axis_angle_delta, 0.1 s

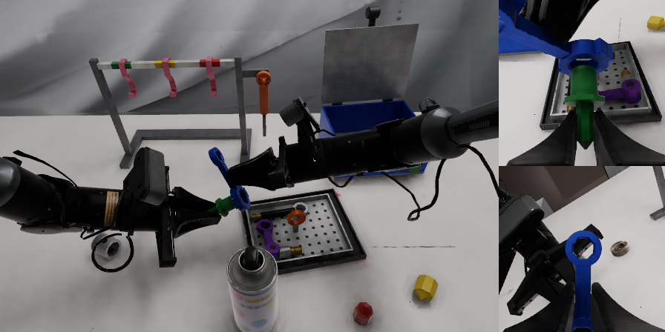R 370 27 137, 3 97 -25, 85 -15 -50, 12. L 345 72 79, 26 -89 -39, -97 -21 -16, 13. Camera 16 -12 480, 73 4 -68, 1 -100 -5

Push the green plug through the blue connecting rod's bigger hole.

right position: 0.0 0.0 0.0; rotation: -0.72 -0.17 -0.68 0.1; gripper: 0.0
left position: 0.0 -0.8 0.5; rotation: -0.75 0.66 0.08 0.7; gripper: 0.1
